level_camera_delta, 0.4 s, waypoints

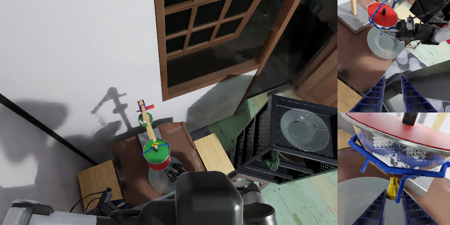R -46 1263 281, -80 26 55, 49 -25 84, 28. L -221 1057 61, 60 64 48, 79 -37 -49, 30. Camera 1342, -1 89 46, 100 1 0

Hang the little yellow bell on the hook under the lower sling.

R497502504500500500472 L500500500500500500499
